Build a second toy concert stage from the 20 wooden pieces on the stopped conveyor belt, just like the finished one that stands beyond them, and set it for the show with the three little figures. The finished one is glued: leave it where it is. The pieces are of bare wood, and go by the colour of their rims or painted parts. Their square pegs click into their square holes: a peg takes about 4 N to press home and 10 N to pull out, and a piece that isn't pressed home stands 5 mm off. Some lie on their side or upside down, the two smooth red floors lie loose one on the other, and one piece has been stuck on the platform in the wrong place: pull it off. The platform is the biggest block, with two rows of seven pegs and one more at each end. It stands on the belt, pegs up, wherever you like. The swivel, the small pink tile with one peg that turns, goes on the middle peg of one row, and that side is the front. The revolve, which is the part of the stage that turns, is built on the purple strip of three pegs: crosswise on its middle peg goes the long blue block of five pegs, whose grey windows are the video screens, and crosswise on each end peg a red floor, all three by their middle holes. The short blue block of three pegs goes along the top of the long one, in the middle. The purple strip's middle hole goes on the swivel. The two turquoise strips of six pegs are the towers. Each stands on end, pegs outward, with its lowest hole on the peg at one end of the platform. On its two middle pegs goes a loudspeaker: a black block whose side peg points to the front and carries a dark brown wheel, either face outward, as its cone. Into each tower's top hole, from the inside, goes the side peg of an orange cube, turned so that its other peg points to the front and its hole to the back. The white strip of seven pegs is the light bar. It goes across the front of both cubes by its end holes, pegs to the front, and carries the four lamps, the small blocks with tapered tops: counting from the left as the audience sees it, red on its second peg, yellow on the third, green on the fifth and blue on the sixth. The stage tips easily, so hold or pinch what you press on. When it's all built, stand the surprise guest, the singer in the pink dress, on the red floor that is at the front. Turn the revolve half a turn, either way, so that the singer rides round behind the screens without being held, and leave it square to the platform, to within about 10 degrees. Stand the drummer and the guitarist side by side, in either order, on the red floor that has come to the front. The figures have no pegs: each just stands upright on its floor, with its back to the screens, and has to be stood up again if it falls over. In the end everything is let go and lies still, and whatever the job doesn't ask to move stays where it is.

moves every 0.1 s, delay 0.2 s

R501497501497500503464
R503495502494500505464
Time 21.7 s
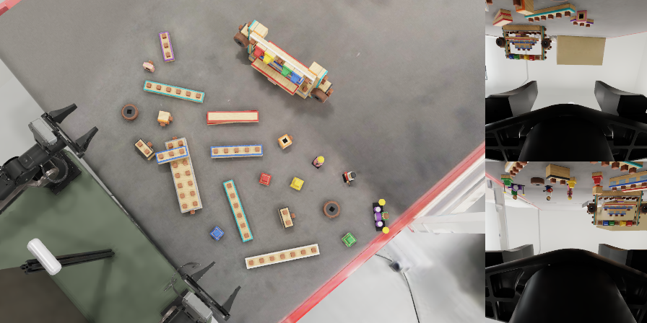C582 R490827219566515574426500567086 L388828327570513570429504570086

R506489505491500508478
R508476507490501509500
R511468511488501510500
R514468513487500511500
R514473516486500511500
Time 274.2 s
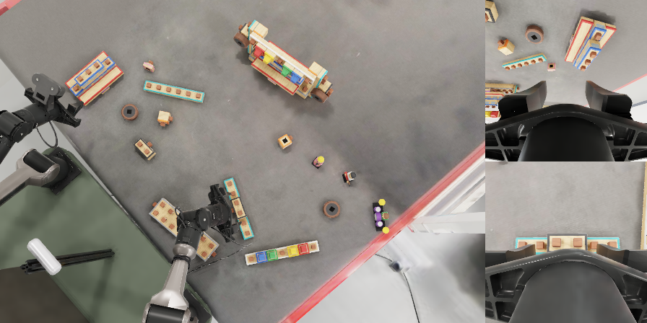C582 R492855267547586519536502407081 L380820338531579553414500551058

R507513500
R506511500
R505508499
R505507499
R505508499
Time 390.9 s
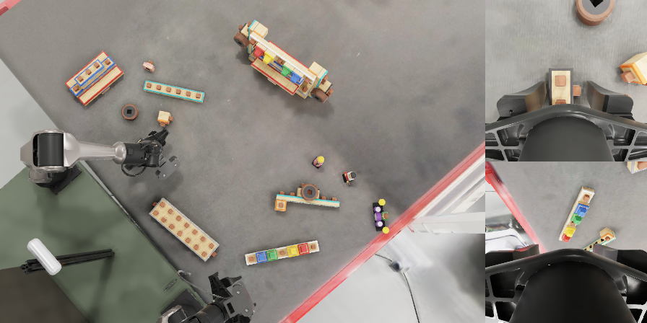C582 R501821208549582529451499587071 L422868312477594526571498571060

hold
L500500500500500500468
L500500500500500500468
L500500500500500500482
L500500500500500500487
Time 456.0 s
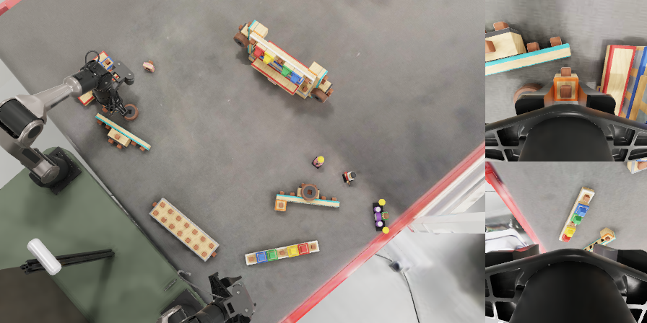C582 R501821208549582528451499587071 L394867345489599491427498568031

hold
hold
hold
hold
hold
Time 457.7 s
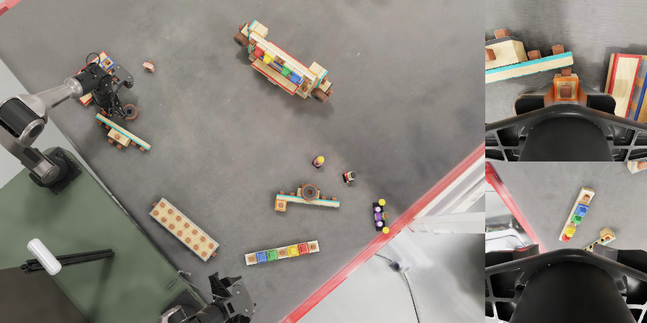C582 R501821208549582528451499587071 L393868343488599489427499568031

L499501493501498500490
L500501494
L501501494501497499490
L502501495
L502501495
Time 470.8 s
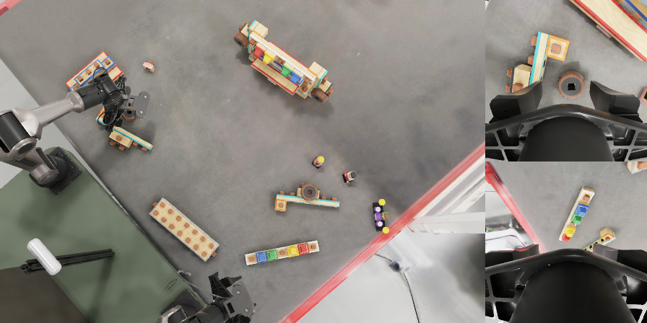C582 R501821208549582528451499587071 L404858338493600502519500598072

L512498504501499494500
L510496503501499495500
L510496503501499495500
L510496503501499496500
L510496503501499496500
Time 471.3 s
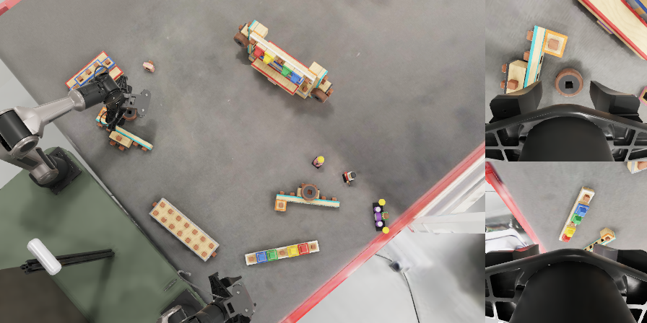C582 R501821208549582528451499587071 L406858339495600501517499598072

L508496503501499496500
L506497502
L503498501
L502498501
hold
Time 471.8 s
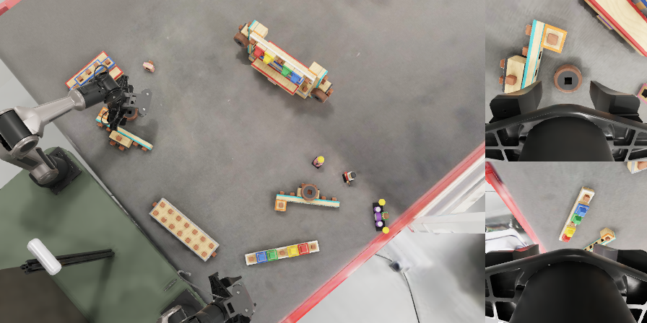C582 R501821208549582528451499587071 L407858339498600501516499599072

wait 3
L501509501
L502516501499500499500
L501518501
L498521498
L497520497
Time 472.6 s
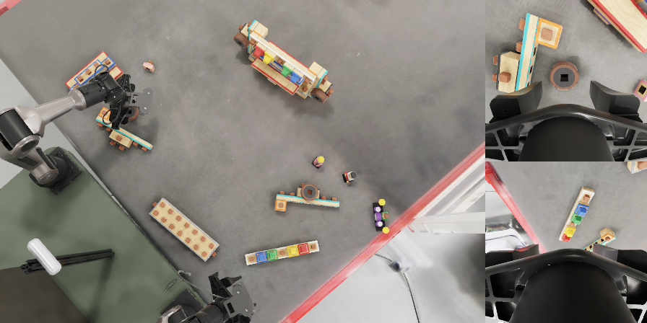C582 R501821208549582528451499587071 L409860341501600503516497599072

L496519497
L496517497
L496513496
L496513496
L496513496
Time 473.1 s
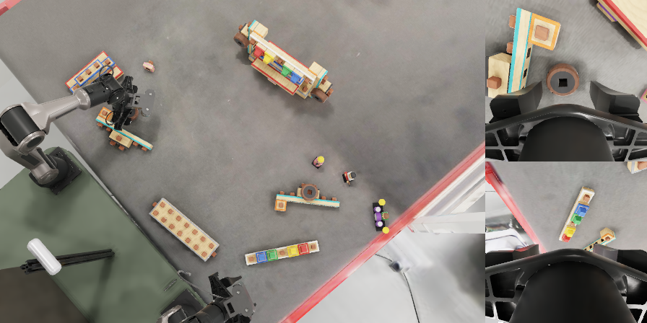C582 R501821208549582528451499587071 L409865341501600502516498599072

L495514496
L495513496
L495510496
L495508496
L495507495
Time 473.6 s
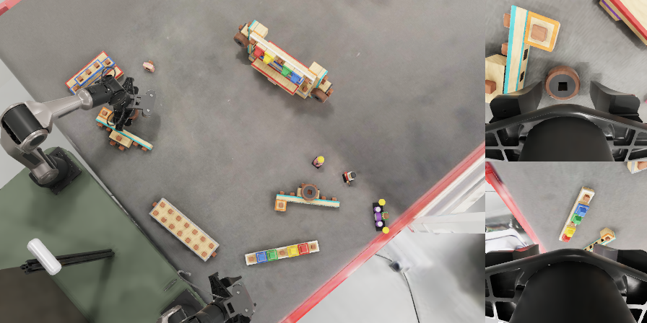C582 R501821208549582528451499587071 L409868341501600502516498599072

L495506495
L495506496
L495506496
L496505496
L498503498
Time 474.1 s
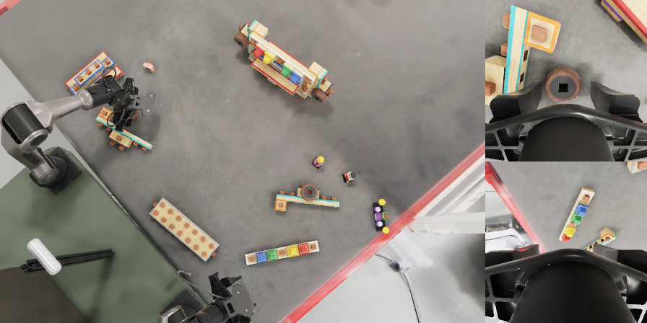C582 R501821208549582528451499587071 L409869340500600502516498599072

hold
hold
hold
hold
L500500500500500500466
L500500500500500500466
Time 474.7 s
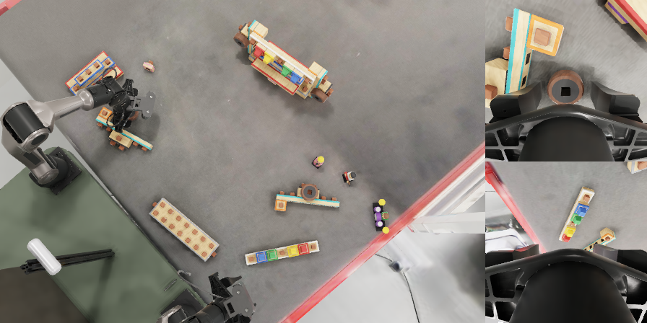C582 R501821208549582528451499587071 L408869340499600501516499599072

L500500500500500500480
L500500500500500500488
L500500500500500500488
L500500500500500500488
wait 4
L500493500
L500486500
L501477497501502500490
L503468494501504499490
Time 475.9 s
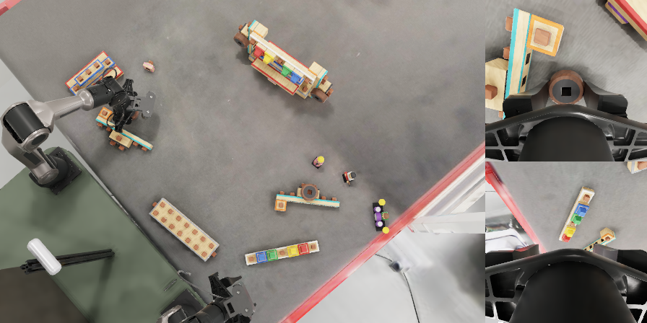C582 R501821208549582528451499587071 L408869340499600501516500599051

L501463481502509498490
L498462468502514498490
L493469460501516499490
L487480460500516501490
L486488466499513502490
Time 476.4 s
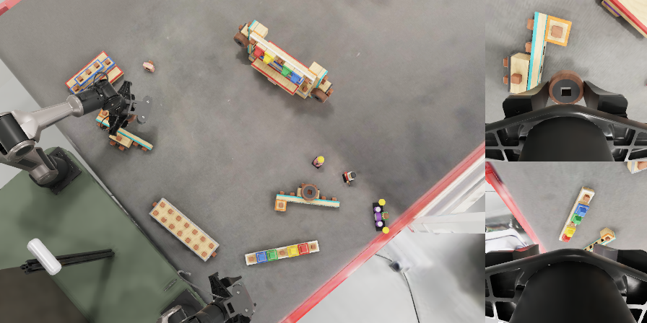C582 R501821208549582528451499587071 L408856332502600503528496596051

L487495473499511502490
L489499478499509502490
L490501482499507502490
L491502485499506502490
L493501490499504502490
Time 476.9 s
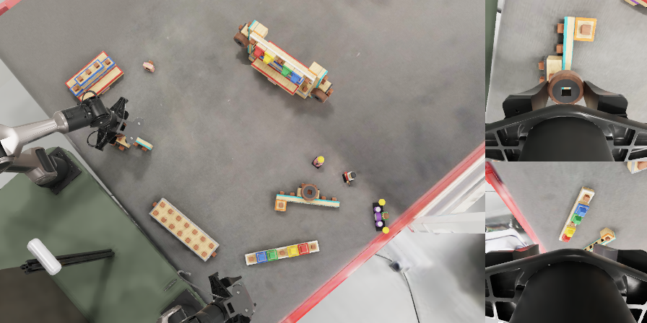C582 R501821208549582528451499587071 L404854322502600503543497590051

L495504493499502502490
L496506494
L497508495499502501490
L498508495
L499509496
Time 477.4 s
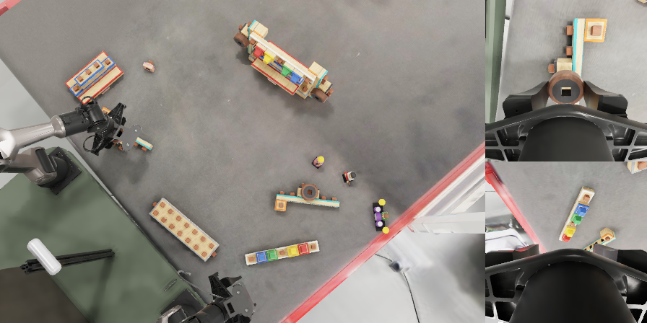C582 R501821208549582528451499587071 L401855319500600502546499589051

L500506497
L500504498
L501502499
hold
hold
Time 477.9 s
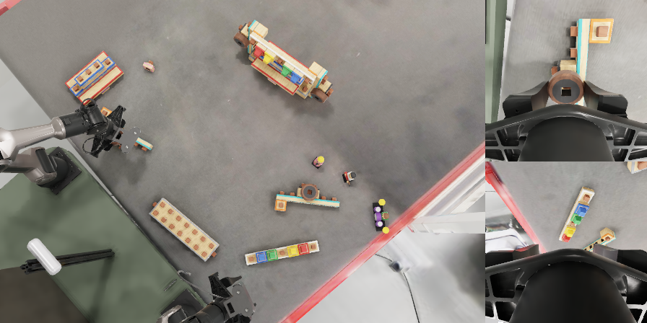C582 R501821208549582528451499587071 L401857318500600502546498589051

hold
L501501497
L502501496500501502490
L501503497
L500505498
L499505502
L498506504500498501490
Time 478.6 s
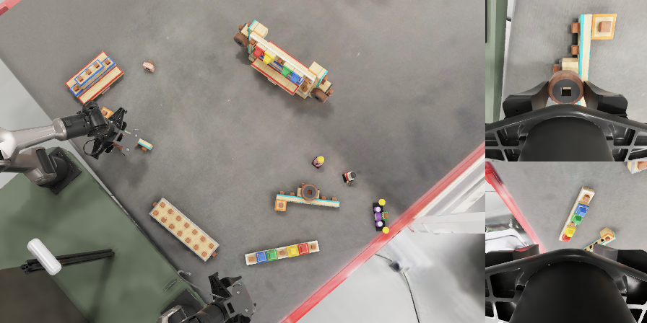C582 R501821208549582528451499587071 L402857316500600501548499588051

L498506504
L498506503
L500506504
L501506504
L502504504
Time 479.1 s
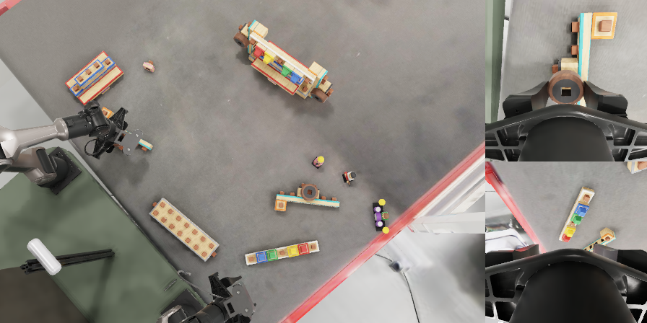C582 R501821208549582528451499587071 L402859317500600501547499588051

L503504504
L505504505
L506504506
L507505506
L509505507
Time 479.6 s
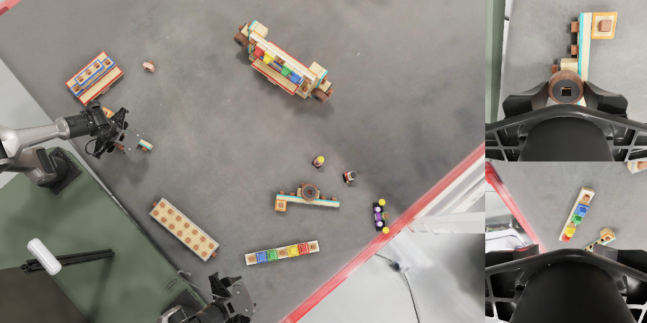C582 R501821208549582528451499587071 L402859317499600501547500588051

L507506506
L503506504
L501506503
L501506503
L501506503
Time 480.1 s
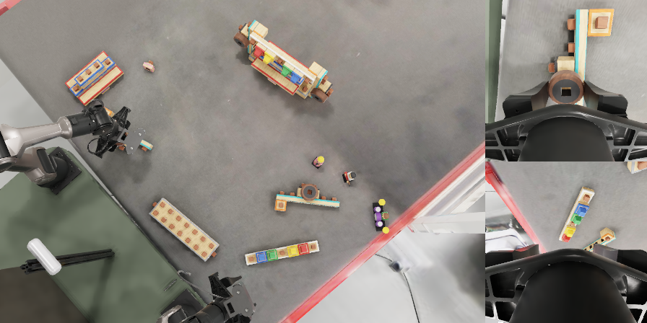C582 R501821208549582528451499587071 L403859318499600501547500588051

L501506504
L501506504
L501506503
L501506503
L501506503
L498504505
L495503505
L494503504
L493503503
L492504501
L492504500500501501490
L491504499
L489504499
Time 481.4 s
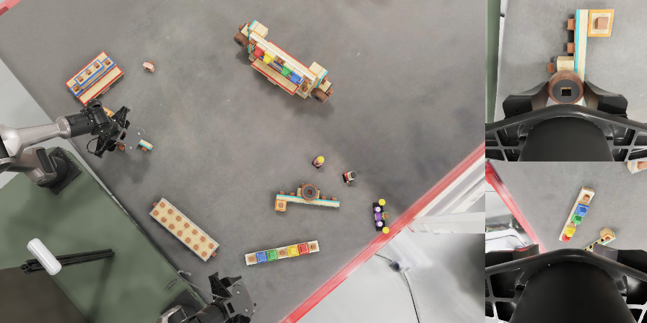C582 R501821208549582528451499587071 L403859318501600501547498588051

L490504501
L492504504500499503490
L494504505500499503490
L496504505500499503490
L498503505
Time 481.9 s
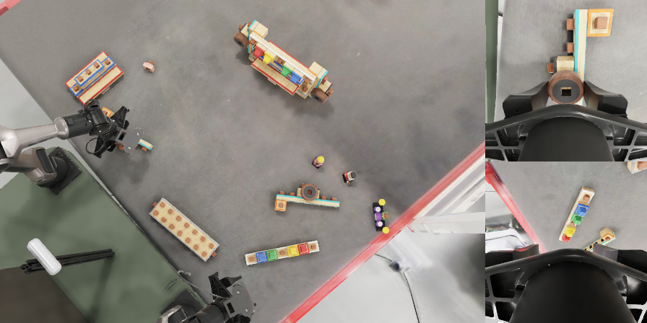C582 R501821208549582528451499587071 L403859318503600502548497588051

L499503505
L500503506
L501503507
L501505504
L500506501
L500506501
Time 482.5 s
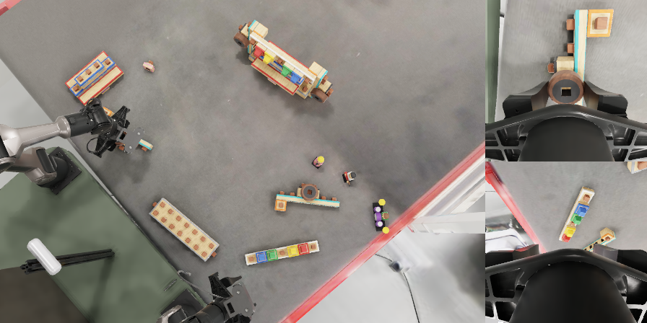C582 R501821208549582528451499587071 L403859318501600501547499588051

L499506502
L499506502
L499506502
L499506502
L499506502
L499506502
L499506502
L499506502
L495504501500497502490
L492501499500493502490
L492501499500491502490
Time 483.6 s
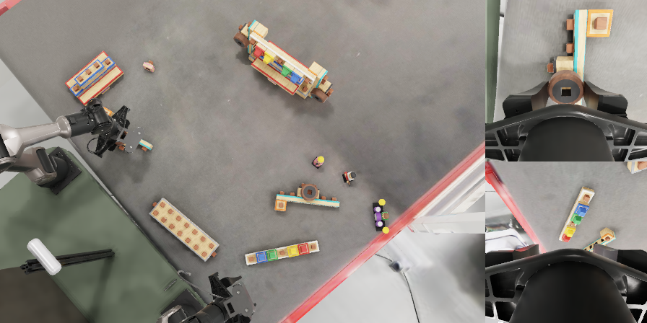C582 R501821208549582528451499587071 L404859318501600501547499589051

L492502499500490502490
L494502500500490502490
L495502500500490502490
L495502500500493502490
L495502500500496502490
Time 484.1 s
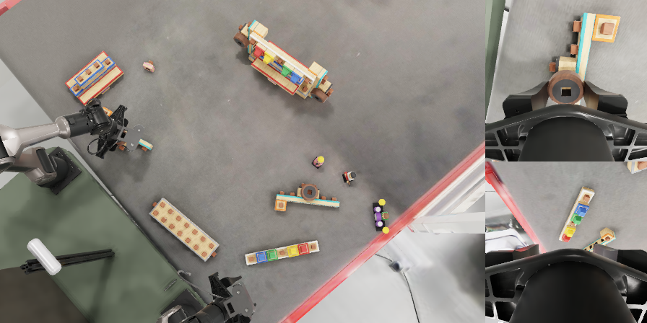C582 R501821208549582528451499587071 L403859318501600501535499594051

L495502500
L495502500
L496502500
L496502500
L496502500
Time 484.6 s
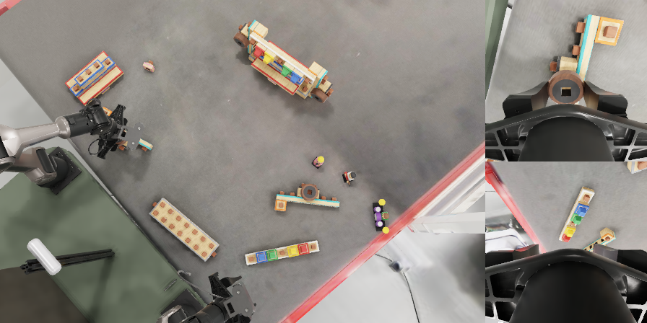C582 R501821208549582528451499587071 L403859318500600501532499595051

L496501500
L496501500500503501490
L497501500500507502490
L497501500500510502490
L497501500500511501490
L497501501500511501490
L497501500500510502490
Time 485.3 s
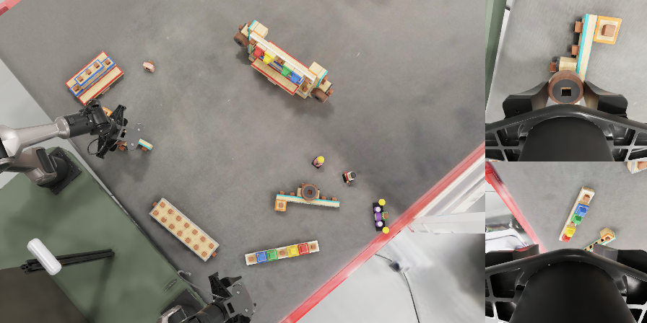C582 R501821208549582528451499587071 L403859318501600501538498592051

L498501500500510502490
L498501500500510501490
L497501500500511501490
L497501500500511502490
L498501500500511502490
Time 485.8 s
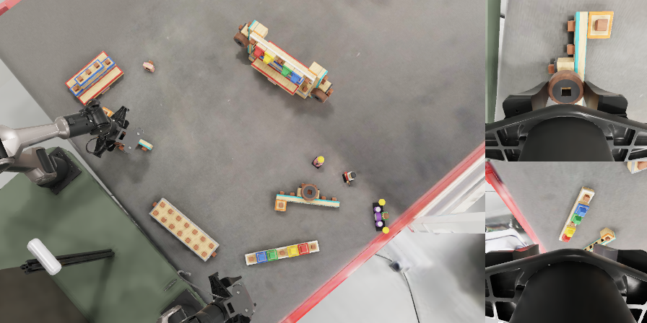C582 R501821208549582528451499587071 L403859318501600501550498587051

L499501499500511501490
L498501499500509501490
L498501500500505501490
hold
L498501500
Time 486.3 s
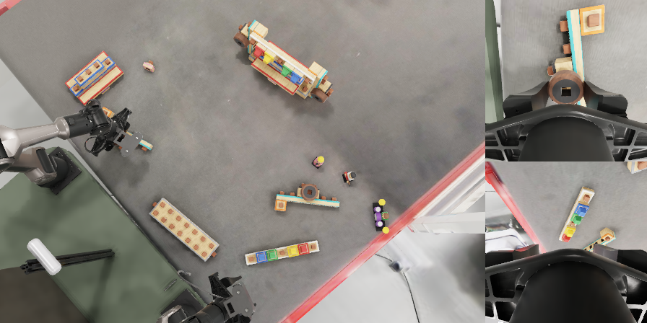C582 R501821208549582528451499587071 L403859318501600502559498581051

L498501500
hold
L498501500
hold
L499500500500497501490
L500498501500492501490
L501497502500488501490
L501496503500486500490
L501492502499490500490
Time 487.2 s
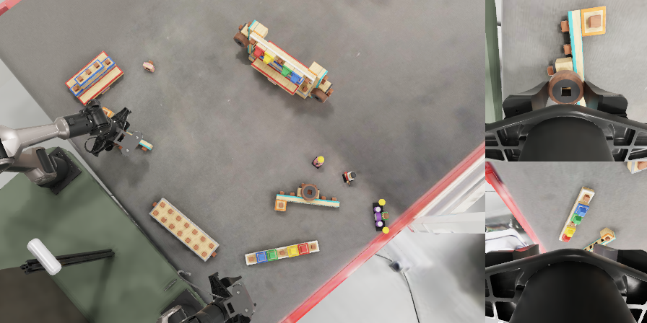C582 R501821208549582528451499587071 L402859318500600502554498584051

L502488501499495499490
L501490500
L503492501
L506494502501499497490
L506497502501499497490
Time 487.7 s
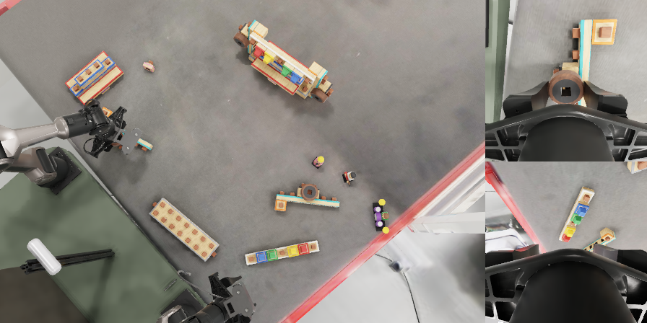C582 R501821208549582528451499587071 L400858317497600501548501588051

L506497502501499497490
L507496502501499497490
L508495503501499497490
L508495503501499496490
L509495503501499496490
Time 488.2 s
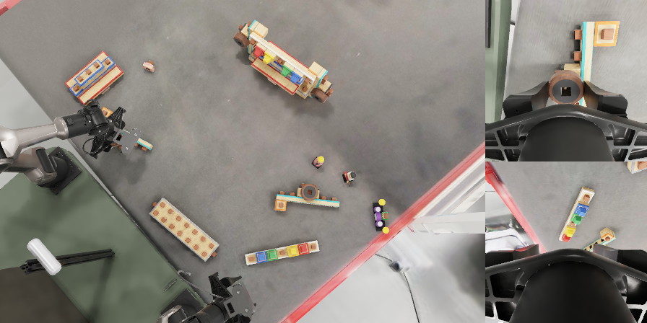C582 R501821208549582528451499587071 L400859317497600500547501588051

L509495503501500496490
L508495503501500497490
L507495502
L506496502
L504497501
L503498500
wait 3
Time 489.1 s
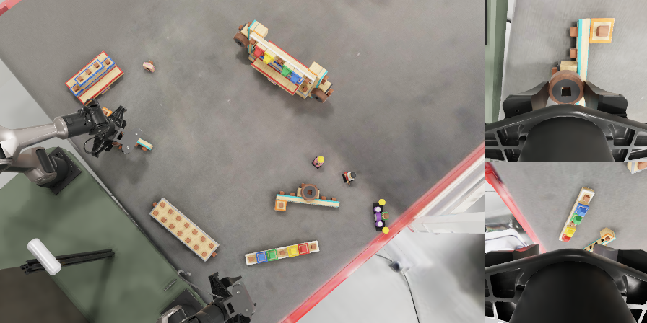C582 R501821208549582528451499587071 L401858318498600501547500588051

hold
L499501499
L499502499
L499504499
L499506499
L498507500
L496508500
L496509500
L498509500
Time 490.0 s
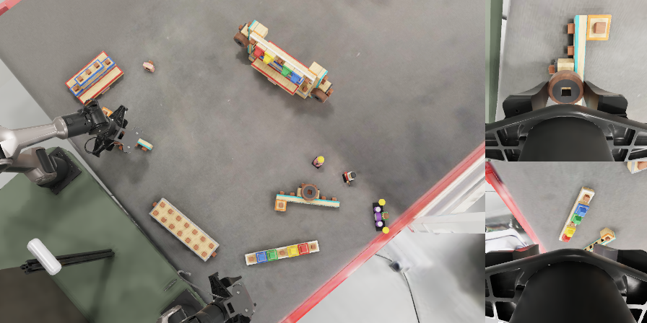C582 R501821208549582528451499587071 L402858318501600502547498588051

L499509501
L499508501
L500506502
L502505502
L503505503
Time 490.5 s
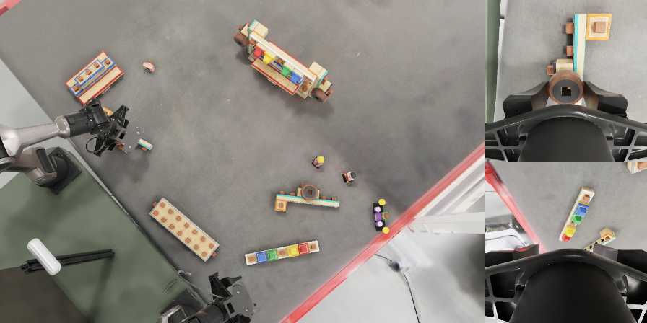C582 R501821208549582528451499587071 L403859319500600502547498588051

L504505503
L501506502
L498507501
L498507500
L498507500
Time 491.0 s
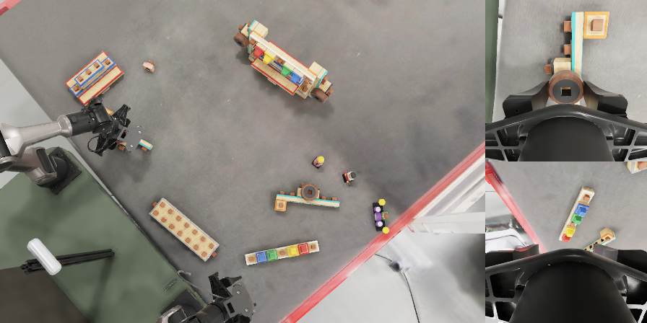C582 R501821208549582528451499587071 L404859319500600501547499588051

L498507501
L498507500
L498507500
L498506500
L498507500
L498507500
L498504497
L499502494
L498503492
L497503491
L496503491
L494504491
L492504492
L491504493498499501490
L490504492
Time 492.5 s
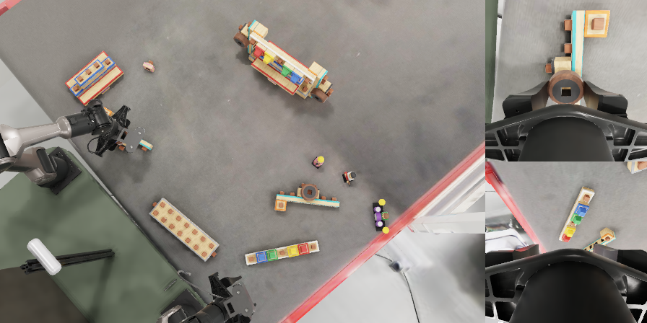C582 R501821208549582528451499587071 L404859319501600503547497588051

L488504492498499502490
L491504491498500503490
L494504491498500503490
L496504492497500504490
L497504493497500504490
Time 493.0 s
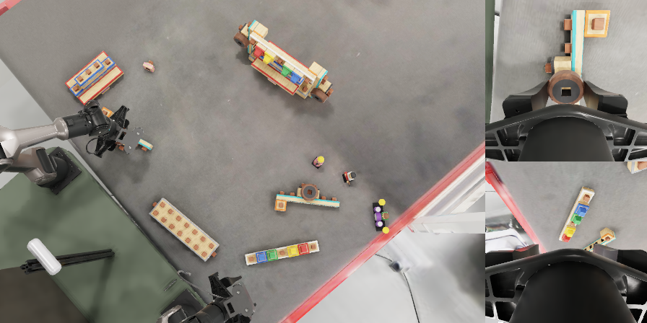C582 R501821208549582528451499587071 L404859319503600504547495588051

L498504494497500503490
L500504495498500503490
L501504496498500503490
L501503497497499503490
L499505498498499503490
L496506499
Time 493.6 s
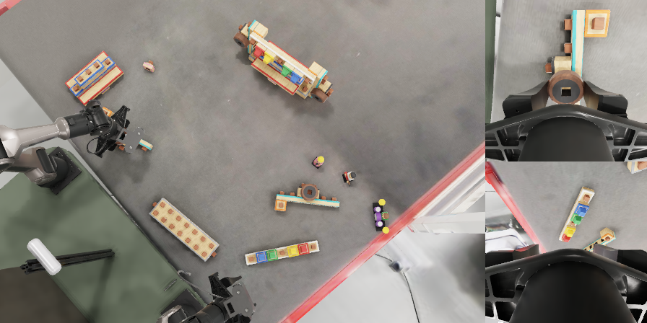C582 R501821208549582528451499587071 L404859319501600503547497588051

L496506498
L497506498
L497506498
L497506497
L497506497
L497506497
L497506498
L497506498
L496501498
L494495499
L493492499
L493489498
L493491498
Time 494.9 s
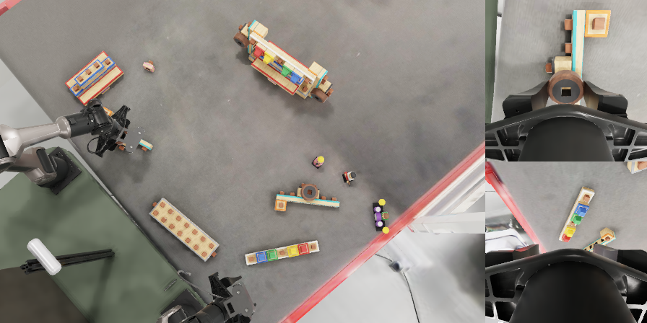C582 R501821208549582528451499587071 L403859319501600502546498589051

L494494497
L495497498
L495500498
L495500498
L495500498
